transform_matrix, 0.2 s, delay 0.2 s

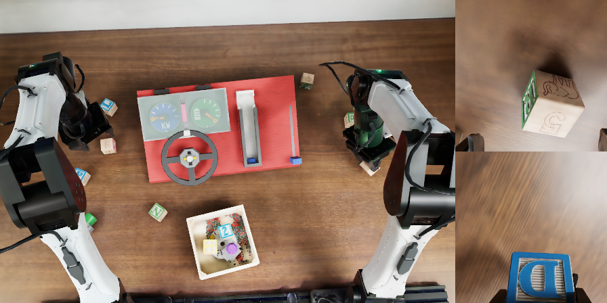R 311 -320 51, -33 -25 -91, -81 -43 41, 30. L 392 323 58, -11 -12 -99, 47 -88 5, 61. Camera 34 36 895, 36 -2 -93, -4 -100 1
right matrix: 0.494 -0.805 -0.329 0.311 -0.868 -0.430 -0.250 -0.320 0.060 0.409 -0.911 0.051; gripper: 0.030
left matrix: 0.873 0.474 -0.115 0.392 0.462 -0.879 -0.117 0.323 -0.156 0.049 -0.987 0.058; gripper: 0.061

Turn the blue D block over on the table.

right matrix: 0.384 -0.895 -0.225 0.313 -0.808 -0.208 -0.552 -0.351 0.448 0.394 -0.803 0.069; gripper: 0.000
left matrix: 0.622 0.781 -0.046 0.393 0.749 -0.611 -0.255 0.330 -0.227 0.125 -0.966 0.076; gripper: 0.062
